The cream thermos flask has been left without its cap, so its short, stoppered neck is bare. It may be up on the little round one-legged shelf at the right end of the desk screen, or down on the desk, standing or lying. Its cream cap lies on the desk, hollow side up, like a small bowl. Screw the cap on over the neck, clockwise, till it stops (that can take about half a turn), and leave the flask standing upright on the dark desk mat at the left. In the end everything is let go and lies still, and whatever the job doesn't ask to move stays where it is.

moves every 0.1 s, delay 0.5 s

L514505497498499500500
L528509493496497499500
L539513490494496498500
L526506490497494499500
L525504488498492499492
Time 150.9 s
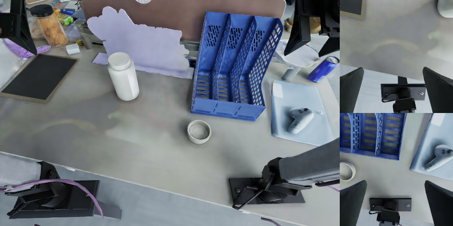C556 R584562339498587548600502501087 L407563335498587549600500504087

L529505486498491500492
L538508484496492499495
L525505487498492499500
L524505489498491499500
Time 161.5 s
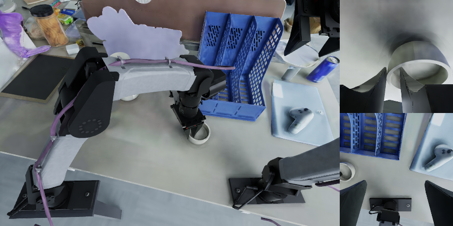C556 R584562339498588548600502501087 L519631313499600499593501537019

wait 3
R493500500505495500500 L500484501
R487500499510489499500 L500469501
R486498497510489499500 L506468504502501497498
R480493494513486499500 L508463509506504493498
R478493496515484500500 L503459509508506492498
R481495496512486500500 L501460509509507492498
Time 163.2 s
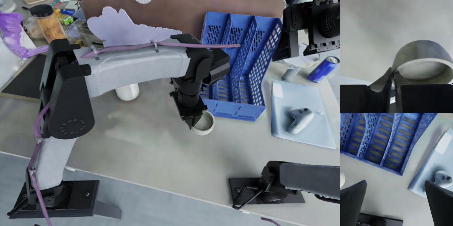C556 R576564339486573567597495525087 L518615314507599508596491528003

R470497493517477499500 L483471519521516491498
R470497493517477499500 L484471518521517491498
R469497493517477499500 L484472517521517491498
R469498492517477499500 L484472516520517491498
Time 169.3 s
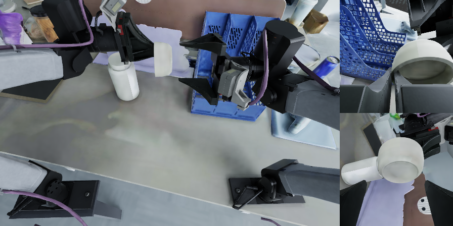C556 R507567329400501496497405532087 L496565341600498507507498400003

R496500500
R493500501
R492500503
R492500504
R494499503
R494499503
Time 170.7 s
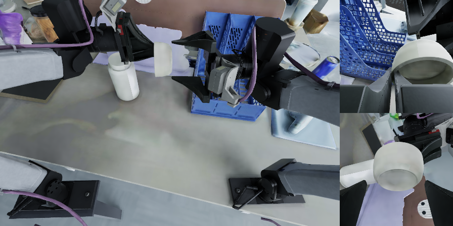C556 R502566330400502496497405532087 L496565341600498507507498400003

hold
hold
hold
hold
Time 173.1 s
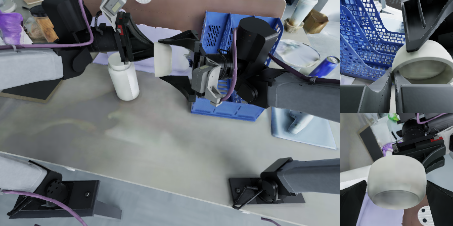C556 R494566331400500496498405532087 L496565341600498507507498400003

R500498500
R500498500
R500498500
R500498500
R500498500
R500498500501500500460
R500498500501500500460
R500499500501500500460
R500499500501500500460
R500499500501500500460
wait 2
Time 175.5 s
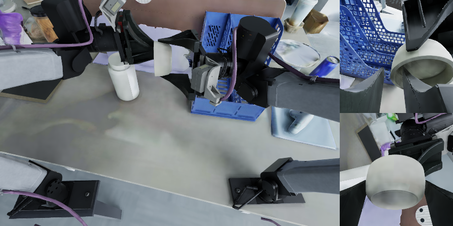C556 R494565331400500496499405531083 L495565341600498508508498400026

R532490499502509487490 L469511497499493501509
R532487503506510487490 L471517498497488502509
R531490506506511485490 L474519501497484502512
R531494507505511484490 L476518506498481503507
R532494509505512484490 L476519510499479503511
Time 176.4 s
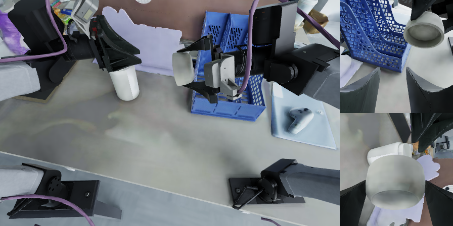C556 R508571329405531507476416549083 L480568339598499522522498402039

R533502510499512482490 L472522514497476504507
R533506510498513481490 L471523513497475504511
R534507509497513480490 L470522513498475504508
R535507509497513480490 L470522512497475504512
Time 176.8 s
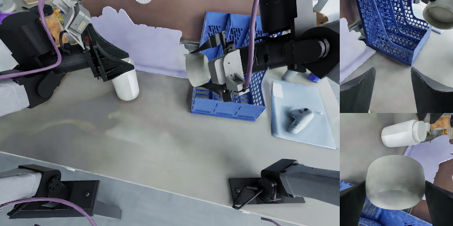C556 R518571328415550516465424555083 L473572340591501541541498409054

R534507509497513480490 L470523512497475504508
R535508508496514480490 L470524512497476504511
R535507507496514480490 L471524511497476504507
R536507506495515480490 L477525514496477503508
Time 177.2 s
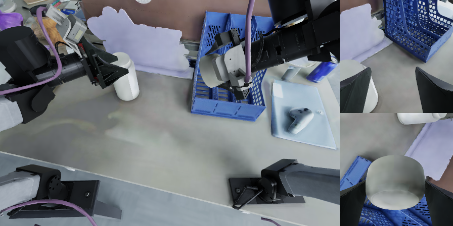C556 R528572328429567522457435563083 L466577342580504561561498421067

R536507506495515480490 L482525517497477503500
R526506506497512487490 L488520514497483503500
R524505505497511488490 L492521514496486502500
R523505502496511488490 L496519513496489502500
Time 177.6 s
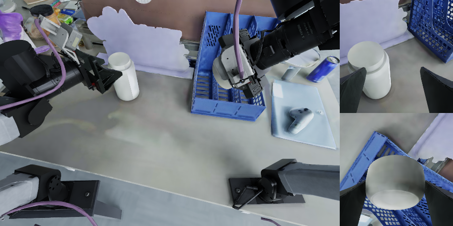C556 R538573329449582525452449571083 L457581344563506578578498437081

R522505503496511488490 L500520512496491501500
R516505504497509492490 L500518508496494501500
R515504502498508493490 L500516507496495501500
R513504501498508494490 L501516506496496501500
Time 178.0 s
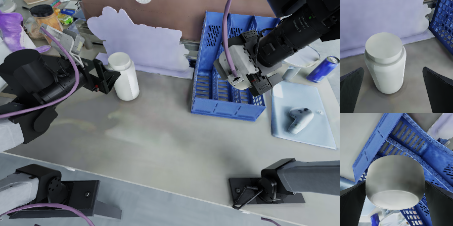C556 R547575330468591526451461578083 L453585348547507588588500453086

R513504501497508494490 L503515506496497501500
R513505501497508494490 L503514506497497501500
R513505501497507494490 L503513506497497500500
R513504500497507494490 L503513505497497500500
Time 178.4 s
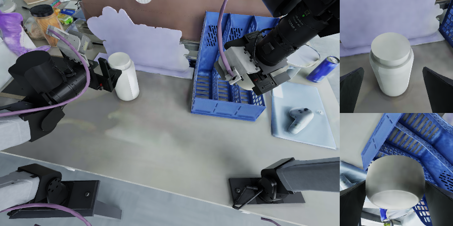C556 R553575330481595524453469583083 L453587351540507592592500460086

R510504501498506496490 L503513504496498501500
R507503501498505498490 L503512503496498501500
R505503501498504499490 L503510502497499501500
R503503500498504499490 L503509502
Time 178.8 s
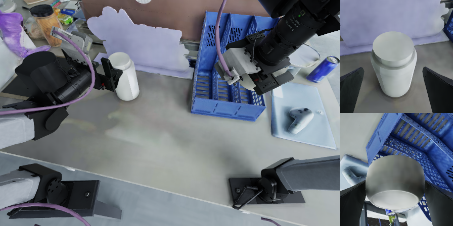C556 R555576330487596523454473585083 L453589353537508593593501463087

R503504500499504500490 L503509501
R503504500499504500490 L504509501
R503504500499503500490 L504509501
R503504500499503500490 L504508501
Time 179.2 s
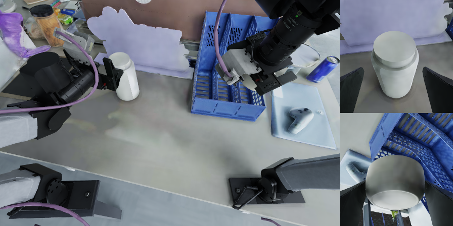C556 R558576330493597522455477586083 L453590354534508594594501465087

R502504500499503500490 L504509501
R502504500499503500490 L504509501
R502504500498503500490 L504509501
R503504500498503501490 L504509501
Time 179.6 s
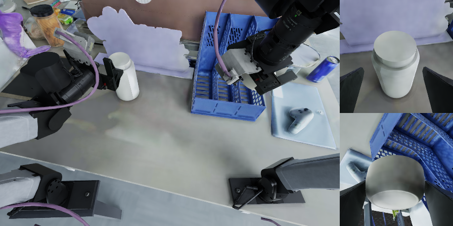C556 R558576330493597522456477587083 L453590354534508594594501466087

R503504500499503501490 L504508501
R502504499499503501490 L503507501
R501504499498503500490 L501504501
R501504499498503501490 L501503500
R502504500499503501490 L501502500
R502504500499503501490 L501502500
R502504499498503501490 L501502500
R502504499498503500490 L501502500
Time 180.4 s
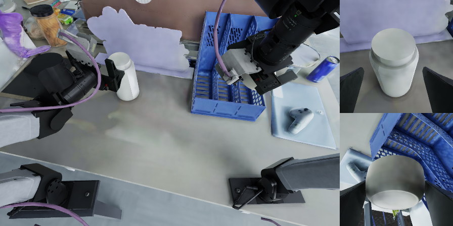C556 R558576330494597522456477587083 L453591354534510593594501466087

R501504499 L501502500
R501504500 L501502500
R502504500499503501490 L501502500
R503504500499503501490 L501502500
R502504500499503501490
R501504499
R501504499
R502504499
R502504499498503500490 L501500505
R502504499498503500490 L502499509
R502504500499503501490 L504497514
R502504500499503501490 L505490518
R502504500499503500490 L506485521503500498500
R502504499 L506485521504500498500
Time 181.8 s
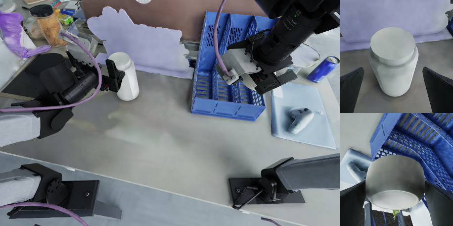C556 R558576330494597522456477587083 L454592354534511593594500466087

R502504500499503501490 L506486520503500499500
R503504500498503501490 L505487518
R502504499498503501490 L504486517503500499500
R501504499 L503488515503500499500
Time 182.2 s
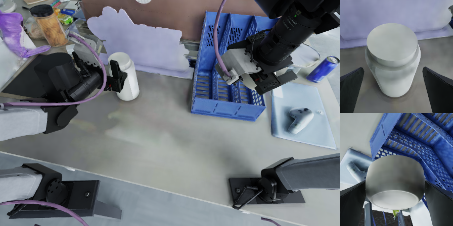C556 R558576330494597522456477587083 L454595357534514593594500466087

R501504499 L503489514503500499500
R501504500 L503489512
R501504499 L503490512
R501504499 L503490512
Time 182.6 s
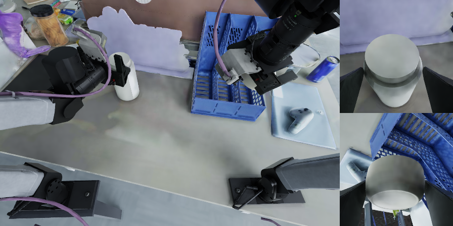C556 R558576330494597522456477587083 L456595362534513593594500466087

R502503500 L502490510
R502504500 L501490507
R502503500 L501490506
R501503500 L500490506
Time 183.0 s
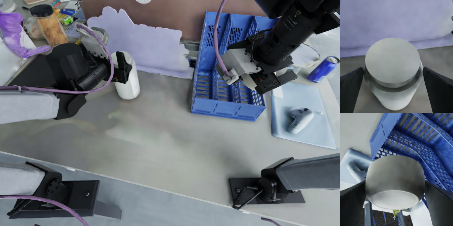C556 R558576330494597522456477587083 L457594365534513593594500466087

R501504500 L501490505
R501503500 L501490505
R501503499 L501490506
R501504499 L501490505
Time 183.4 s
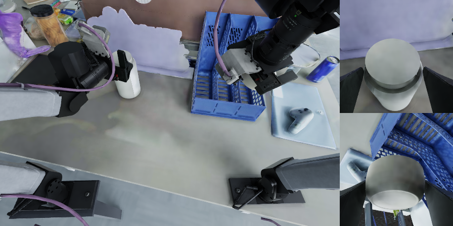C556 R558576330494597522456477587083 L458594367534513593594500466087

R501504500 L500490506
R501504500 L501490506
R501504499 L501490505
R501504499 L501490505
R501503499 L500490505
R501504499 L500490506
R501504500 L500490505
R501504500 L501490505
R501504499 L500490505
R501504500 L501490505
R501504500 L500490505
R501504499 L500490505
R501504499 L500490505
R501504499 L500490503
R501504499 L500489502
R501504499 L499489500
R501503500 L499489498
R501503500 L499488498
R500503499 L499489498
R499503499 L499489498
R499503499 L499489498
R499503499 L499489498
R499503499 L499490498
R499503499 L499490498
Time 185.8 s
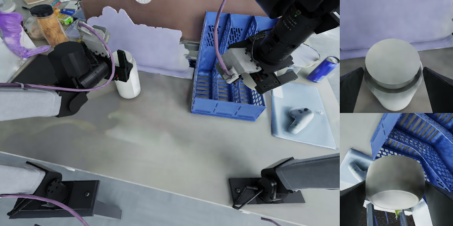C556 R559576330494597522458477588083 L458594366534512593594500466087

R499503499 L499491499
R499503499 L499491499
R500503499 L500491498
R500502499 L500491498
L499491498
L500491498
L500491498
L499491498
L499491498
L500488500
L500485501
L501482502
L501478504504500499500
L501479505504500499500
L502482505503500499500
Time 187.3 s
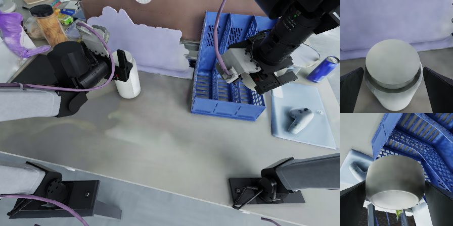C556 R559577330494597522458478588083 L458594366534512593594500466087

L502486506
L502489508
L503494508
L503497509
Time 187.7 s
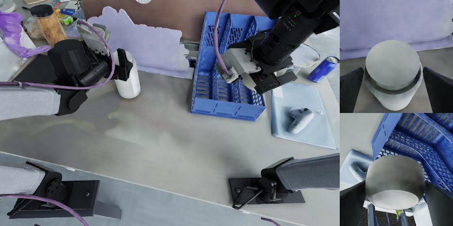C556 R559577330494597521458478588083 L458593367534513593594500466087

L503498508
L503496508
L502494506
L501493505
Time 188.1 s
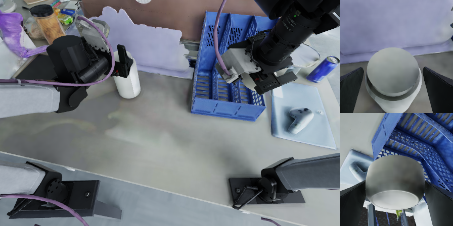C556 R559577330494598521458478588083 L458591368534512593594500466087

L501492504
L501492504
L501492504
L501492504
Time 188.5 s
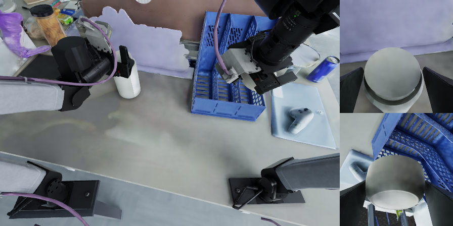C556 R559577330494598521458478588083 L459593370534513593594500466087

L501492504
L501493503
L500496501
hold
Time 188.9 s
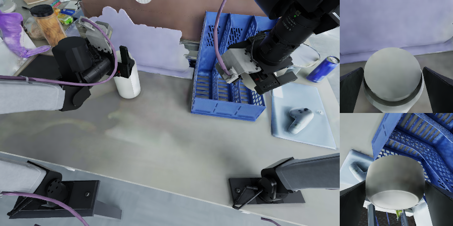C556 R559577330494598521458478588083 L459593370534513593594500466087

hold
hold
L500499500501500500460
L500499500501500500460
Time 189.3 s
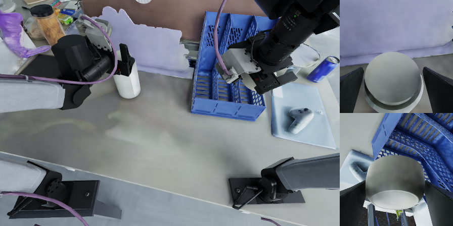C556 R559577330494598521458478588083 L459592371534511594594500466087

L500500500500500500460
L500501500500500500460
L500500500500500500460
hold
hold
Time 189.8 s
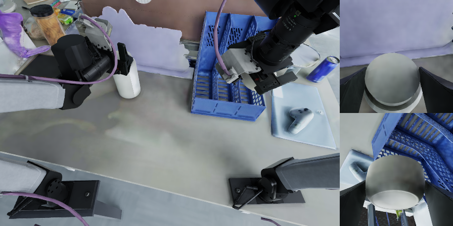C556 R559577330494598521458478588083 L459591371534511594594500466074

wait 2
L500490499
L499480499
L499470498
L499461497
L499452497505500498490
L499442498508500497490
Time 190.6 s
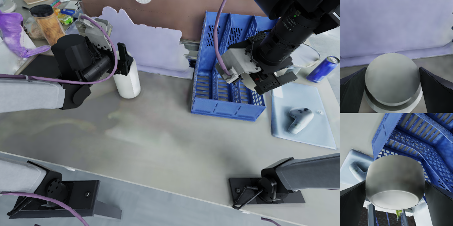C556 R559577330494598521458478588083 L459591371534511594594500466075

L499433499510500497490
L499426499512500496490
L499433499513500495490
L499445498512500496490
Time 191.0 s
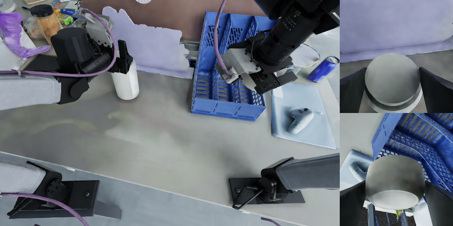C556 R559577330494598521458478588083 L459591371533519592594500466075

L499458498510500497490
L499464497509500497490
L499464498509500497490
L499463498509500497490
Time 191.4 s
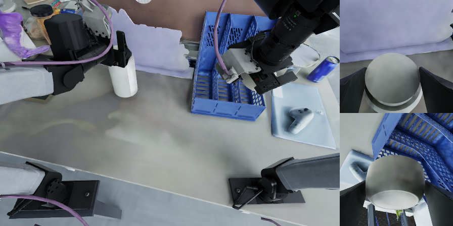C556 R559577330494598521458478588083 L459584370533521592594500466075

L499463498509500497490
L499463498509500497490
L499463498509500497490
L499463498509500497490
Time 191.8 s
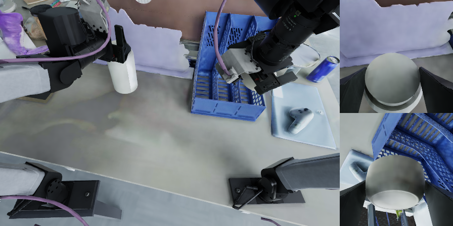C556 R559577330494598521458478588083 L459581371533519592594500466075

L499466498509500497490
L499475498507500498490
L499488499503500499490
L500497501
L500498501
L500498501
hold
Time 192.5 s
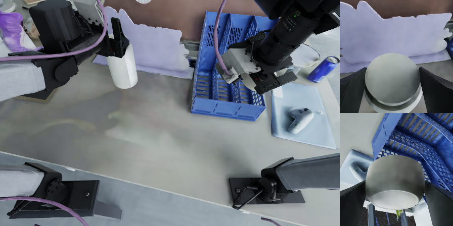C556 R559577330494598521458478588083 L459575370533514593594500466075

L500498501
L500498501
L500498501
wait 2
L511501491501504500490
L523503480501508500490
L527504476500510500490
L530509470500511500490
L530518468498512501490
L528524471496511502490
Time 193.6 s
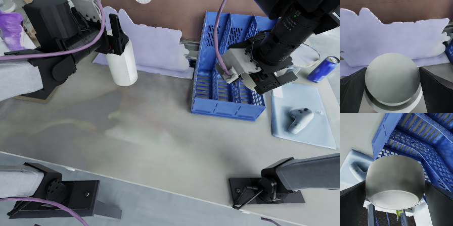C556 R559577330494598521458478588083 L459572370534512593594500466075

L528524471496511502490
L529523469497512502490
L527523470497511502490
L528523470497511502490
